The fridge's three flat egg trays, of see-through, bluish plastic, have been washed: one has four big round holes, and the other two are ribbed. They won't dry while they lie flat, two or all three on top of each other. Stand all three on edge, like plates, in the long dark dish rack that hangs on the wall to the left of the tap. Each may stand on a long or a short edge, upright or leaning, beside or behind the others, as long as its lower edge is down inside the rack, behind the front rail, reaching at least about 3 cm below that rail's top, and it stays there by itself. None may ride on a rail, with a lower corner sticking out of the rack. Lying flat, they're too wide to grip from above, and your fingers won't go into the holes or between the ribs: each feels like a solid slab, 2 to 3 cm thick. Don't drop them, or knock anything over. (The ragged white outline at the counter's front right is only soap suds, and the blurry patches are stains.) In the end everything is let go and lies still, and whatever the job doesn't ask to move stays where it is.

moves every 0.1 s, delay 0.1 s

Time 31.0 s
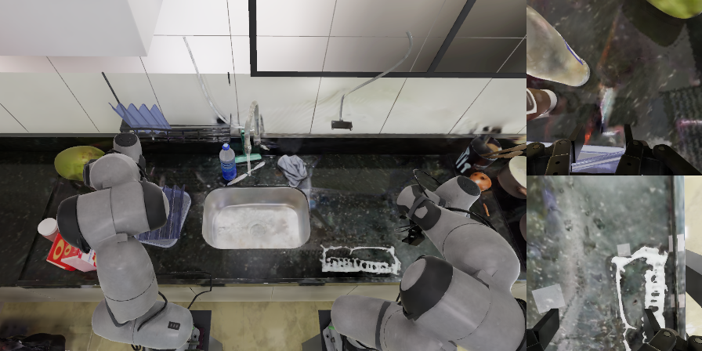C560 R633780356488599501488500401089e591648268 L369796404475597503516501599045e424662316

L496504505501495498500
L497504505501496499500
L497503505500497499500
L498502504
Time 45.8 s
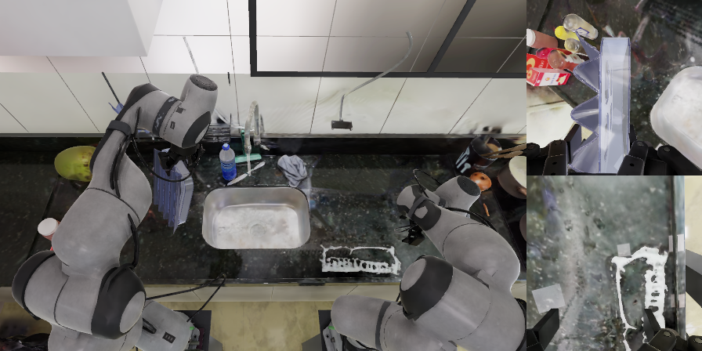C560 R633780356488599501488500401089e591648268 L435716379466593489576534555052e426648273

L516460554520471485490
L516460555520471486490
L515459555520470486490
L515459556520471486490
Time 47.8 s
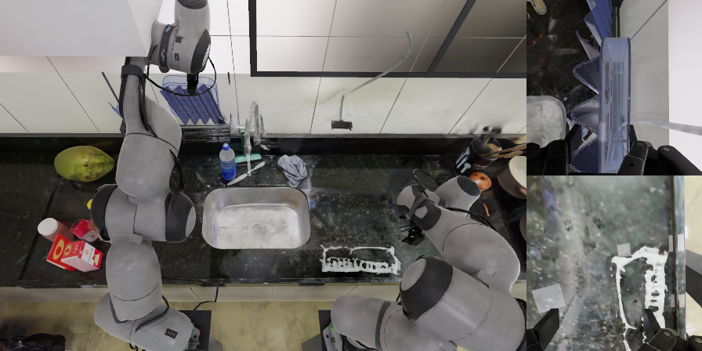C560 R633780356488599501488500401089e591648268 L444692445481595523499477597052e439664317

L497488507503497502490
L497489506503498502490
L497490506502498502490
L498491505502498502490
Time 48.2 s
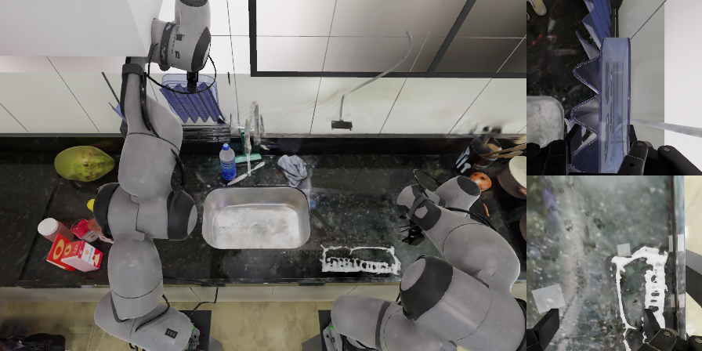C560 R633780356488599501488500401089e591648268 L444691446480595523498476597052e439665319

L499494505
L499496504
L500498502
hold
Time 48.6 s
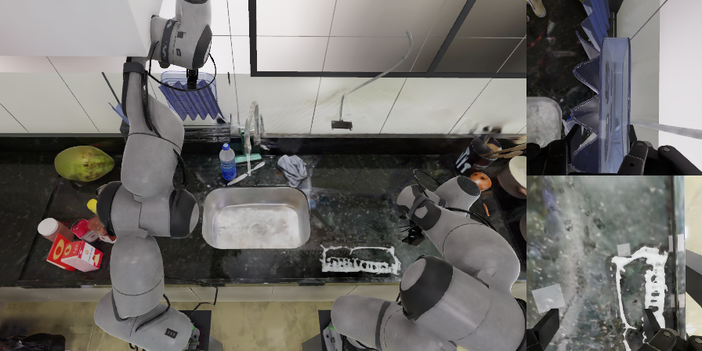C560 R633780356488599501488500401089e591648268 L443689447479595524497475597052e440666321

hold
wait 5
L500510504499500500490
L500521508496500500490
L501530511495500500490
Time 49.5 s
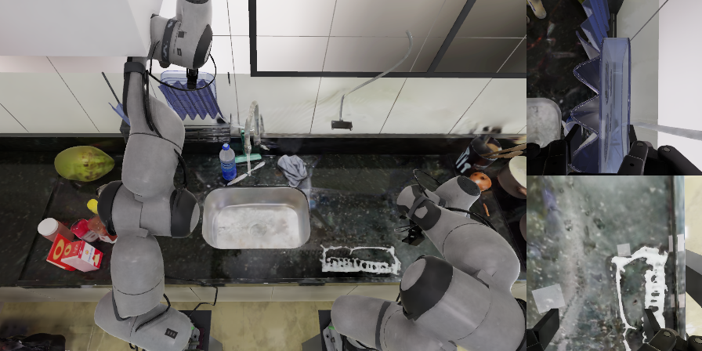C560 R633780356488599501488500401089e591648268 L443689447478595524497475597052e440667322

L502537513493501499490
L502537512494501499490
L502534509494501498490
L502530506495501497490
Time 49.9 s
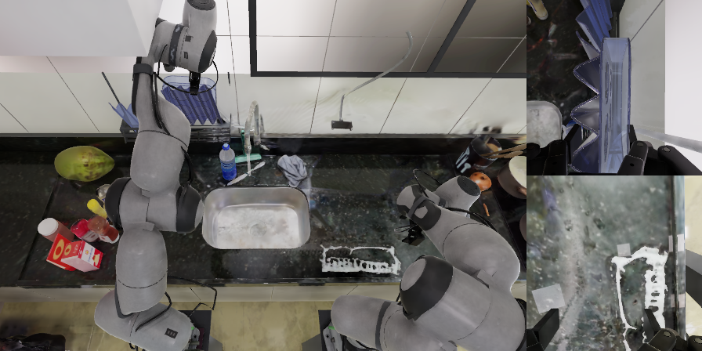C560 R633780356488599501488500401089e591648268 L442699450476595519497479598052e441671326

L502527503496501496490
L503518501497502496490
L503518500497502495490
L504518499497502495490
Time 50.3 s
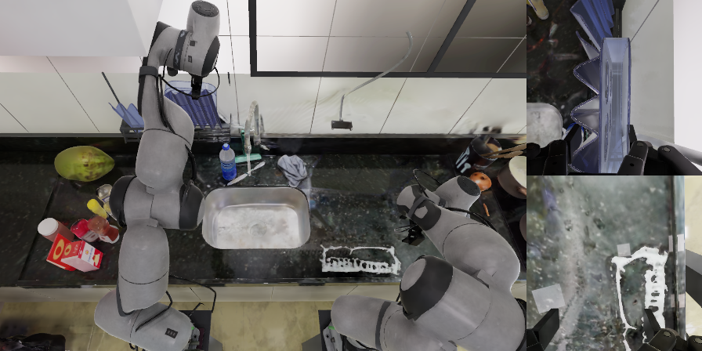C560 R633780356488599501488500401089e591648268 L442705452474595516497482598052e442674328

L503520499497502495490
L504517499497502495490
L504517498497501495490
L504516498497501495490
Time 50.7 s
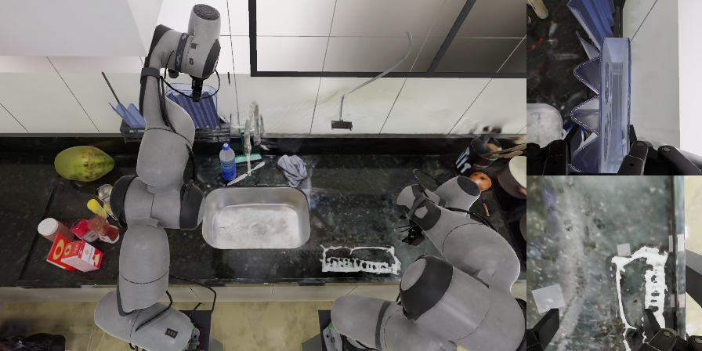C560 R633780356488599501488500401089e591648268 L442708453474595515497483599052e442674329

L504516498497501495490
L504517498497501495490
L504517498497501494490
L504515498498501494490
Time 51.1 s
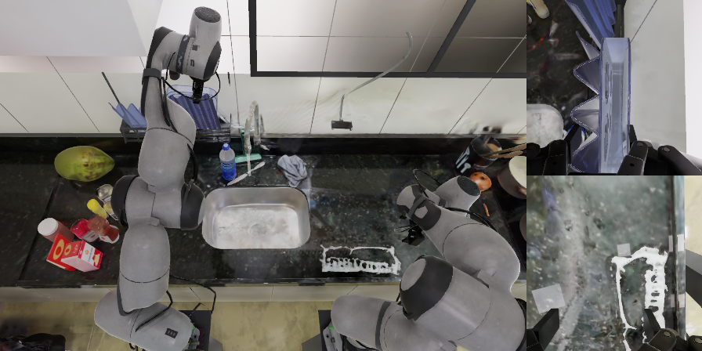C560 R633780356488599501488500401089e591648268 L442711453474595514497484599052e442675329

L504511497498501494490
L504509496498501495490
L504507496498501495490
L504507496498501495490
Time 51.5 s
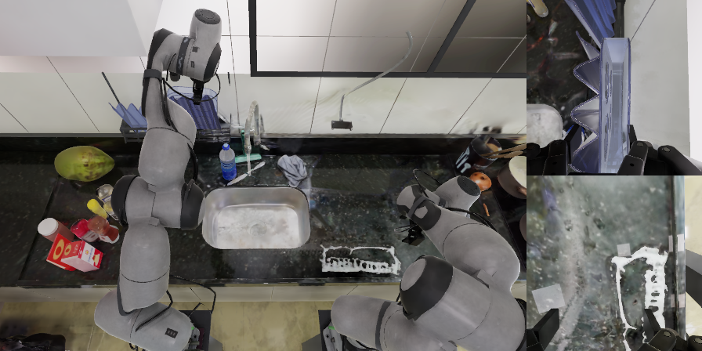C560 R633780356488599501488500401089e591648268 L442713453474596514497485599052e442675330

L504507496498501495490
L503506496498501495490
L502503496499501496490
L502501496
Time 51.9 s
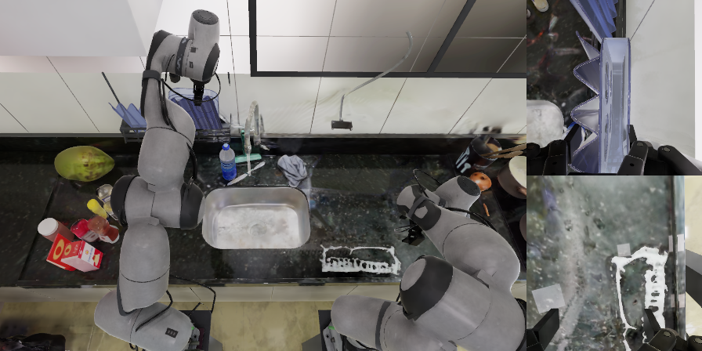C560 R633780356488599501488500401089e591648268 L442714454477596513496485599052e441675330

L502500495
L502500495
L502500496
L501500496
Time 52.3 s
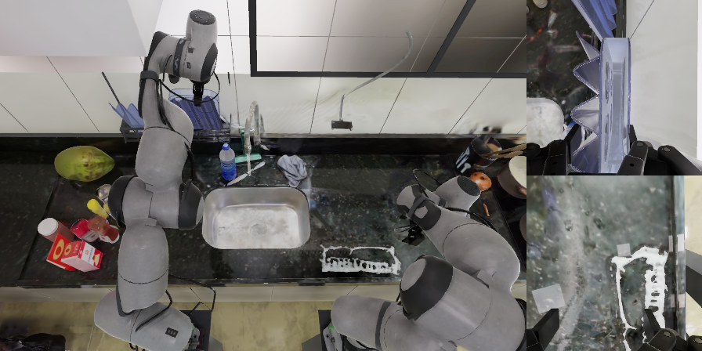C560 R633780356488599501488500401089e591648268 L443714453479597514496485599052e441674329

L500500498
hold
hold
hold
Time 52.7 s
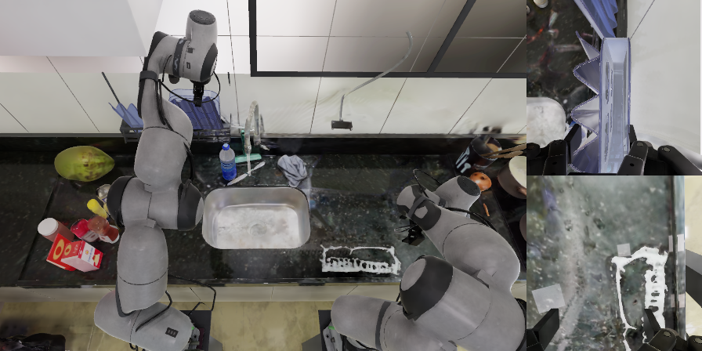C560 R633780356488599501488500401089e591648268 L443714452479597513497486599052e441673328

L499501498499500501523
L499501495499500501523
L499501495499500501523
L499501496500500501516
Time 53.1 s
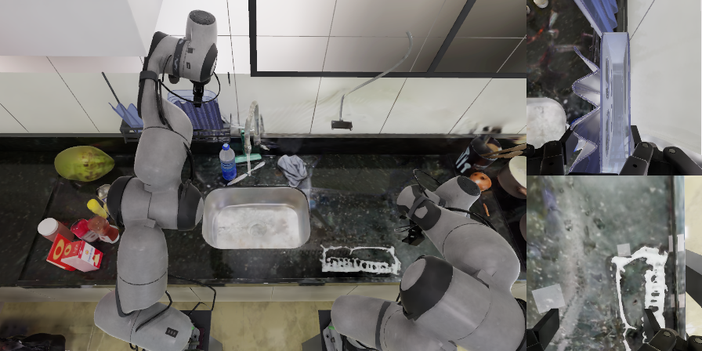C560 R633780356488599501488500401089e591648268 L443714452480597513497486599064e441673328

L500496496500500501507
L502492497
L504481497
L506471495
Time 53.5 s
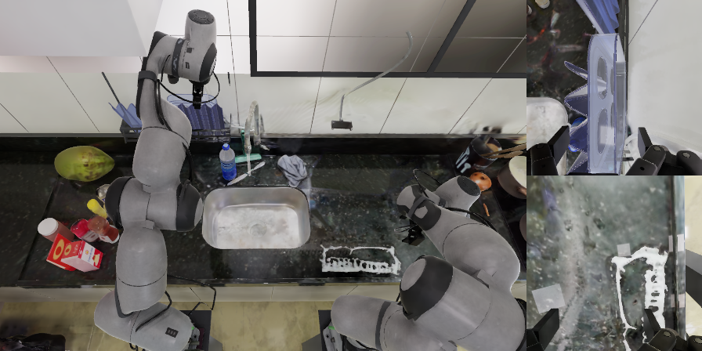C560 R633780356488599501488500401089e591648268 L443713451480597513497486599075e440672327

L508463492
L509460491501500501500
L508467485504500500500
L507480485504500500500
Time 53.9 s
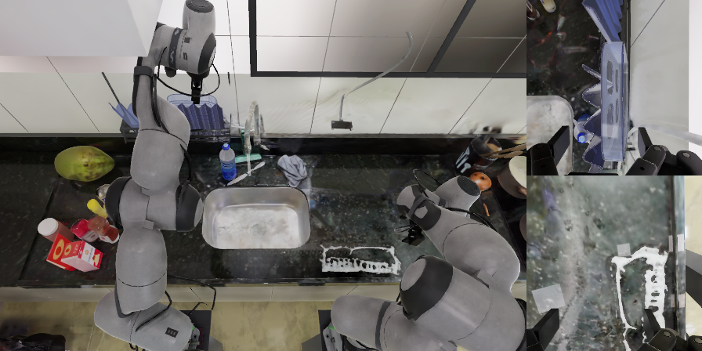C560 R633780356488599501488500401089e591648268 L445702447481597514498486599075e440671326

L505483472506499499500
L502485462508499498500
L499486453509498498500
L495490454507498499500
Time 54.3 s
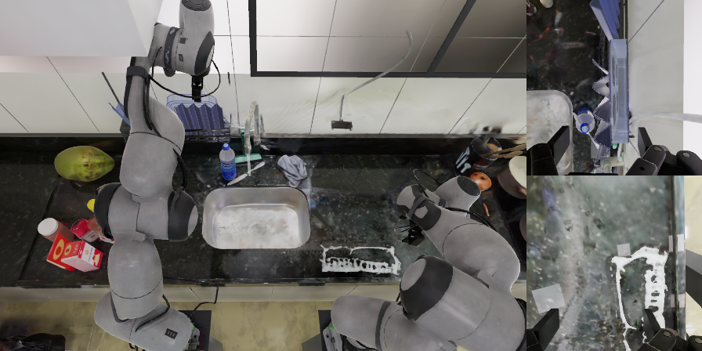C560 R633780356488599501488500401089e591648268 L448696442484597519499480598075e439663316

L494495461506498500500
L494502475504498501500
L496506488503498502500
L497507498503497503500
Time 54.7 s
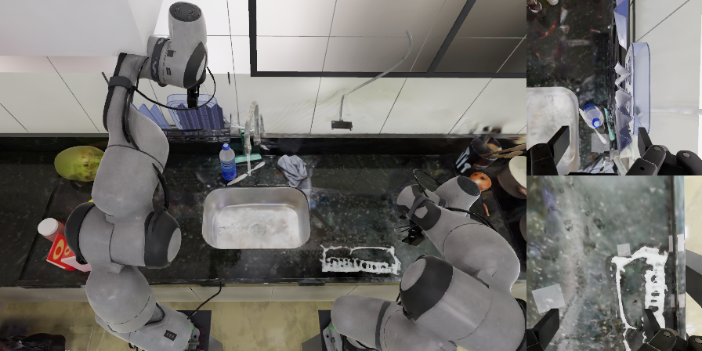C560 R633780356488599501488500401089e591648268 L447692431487596523499477597075e435654301

L498506503503497503500
L498504506503497503500
L498501506503497503500
L498499505502497502500
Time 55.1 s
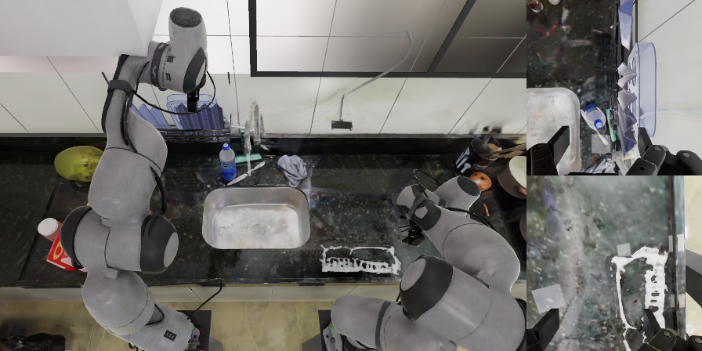C560 R633780356488599501488500401089e591648268 L447694430486596524499476597075e434653299

L498499503
L498499502
L498499502
L499500502
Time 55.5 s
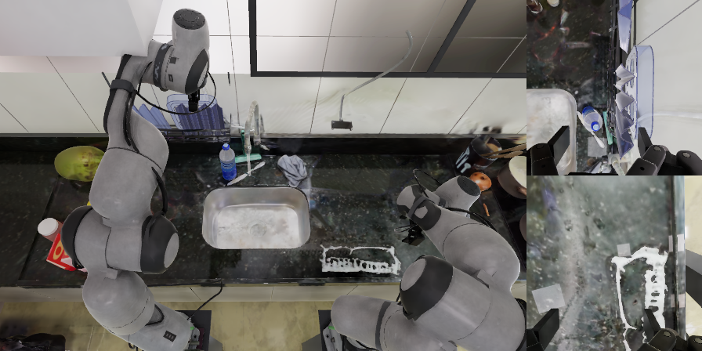C560 R633780356488599501488500401089e591648268 L447693430484596525497474597075e435653299

L500500501
hold
hold
hold
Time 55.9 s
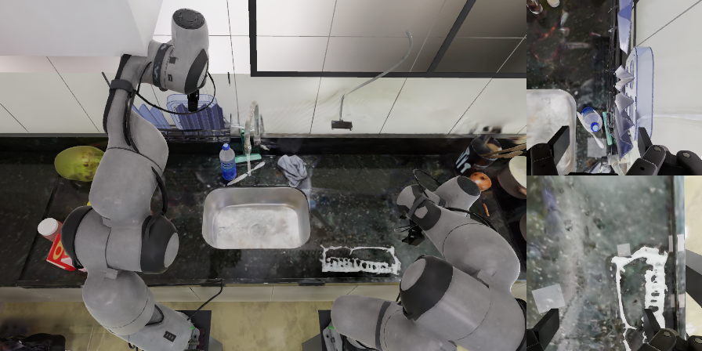C560 R633780356488599501488500401089e591648268 L446693430484596525497474597075e435653299

hold
hold
hold
hold
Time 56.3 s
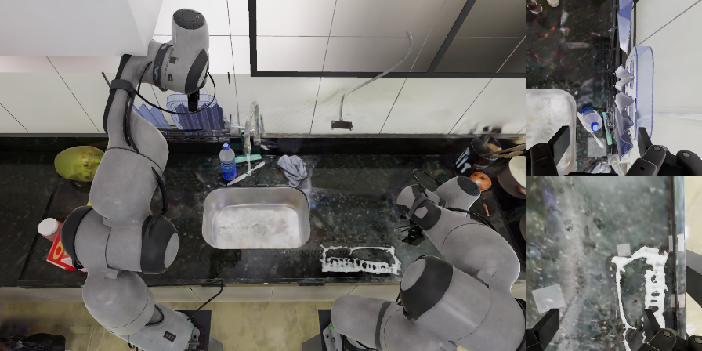C560 R633780356488599501488500401089e591648268 L447693430484596525497474597075e435653299

hold
hold
hold
hold
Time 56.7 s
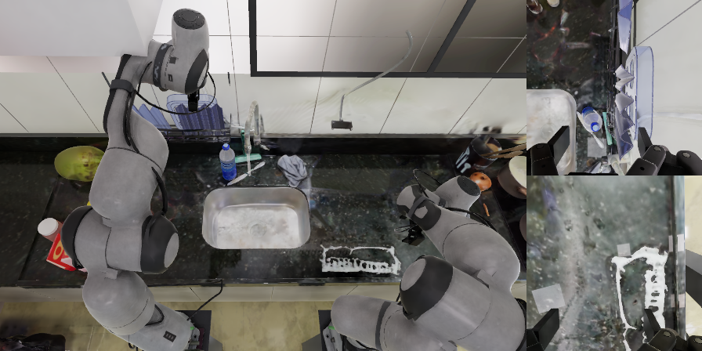C560 R633780356488599501488500401089e591648268 L447693430484596525497474597075e435653299

hold
hold
hold
hold
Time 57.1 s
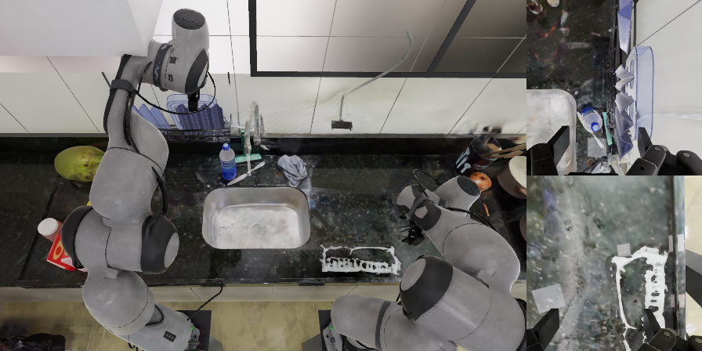C560 R633780356488599501488500401089e591648268 L447694430484596525497474597075e435653299

done
